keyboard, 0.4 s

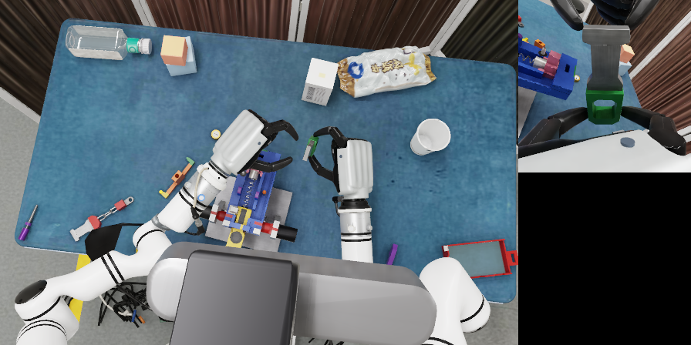R 108 913 257, -79 37 49, 26 -51 82, 31, tips -10 73 129, -9 127 135, -15 88 81, -33 87 76, -52 92 73. L 61 848 231, 93 36 -5, 25 -53 81, 33, tips -7 70 138, -6 125 145, 6 89 89, 23 90 84, 42 97 82. Camera 1105, 0 98 21, 100 0 0

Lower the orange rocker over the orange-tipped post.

R> a7 f4 w8 i2 q5 l7 x31 L> a41 f26 w1 k2 e2 j5 z6
